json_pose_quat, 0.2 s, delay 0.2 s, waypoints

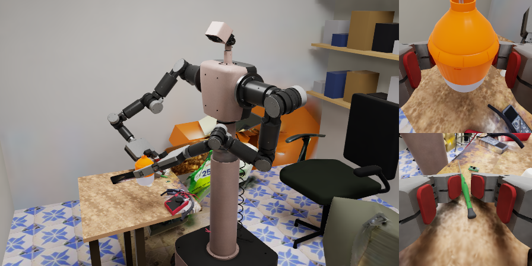R 263 -227 17, -29 79 -53, 95 33 -3, 14. L 458 -42 173, 51 -72 -47, -83 -56 -3, 73. Base. Camera 1027 1384 912, -50 -80 -34, -85 53 0
{"right": {"position": [0.263, -0.227, 0.017], "rotation": [0.399, -0.514, -0.709, -0.271], "gripper": 0.014}, "left": {"position": [0.458, -0.042, 0.173], "rotation": [0.229, 0.754, -0.409, 0.461], "gripper": 0.073}, "base": [0.000, 0.000, 0.000]}

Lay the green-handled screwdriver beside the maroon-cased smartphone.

{"right": {"position": [0.261, -0.230, 0.037], "rotation": [0.396, -0.509, -0.714, -0.273], "gripper": 0.015}, "left": {"position": [0.458, -0.042, 0.174], "rotation": [0.233, 0.755, -0.407, 0.458], "gripper": 0.071}}
